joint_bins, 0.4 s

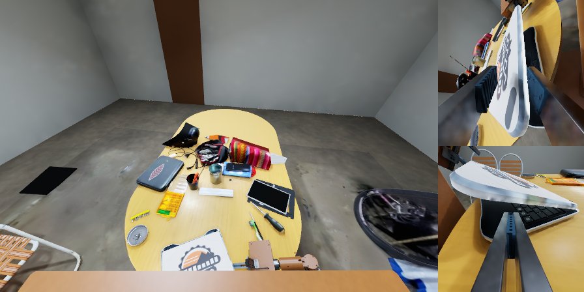R joints 90 -70 -113 -80 93 65 -100, 221 -74 49, 4 93 -36, 100 -4 0, 0. L joints -20 -85 126 -122 39 -3 53, 114 131 103, 71 -55 -44, -63 -23 -74, 35. Torso joints 261. Base. Camera 55 -1 820, 78 -1 -63, 0 -100 1

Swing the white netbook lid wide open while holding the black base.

126 123 125 131 125 124 125 0 128 128 128 128 128 128 128 101 128 128 128 128
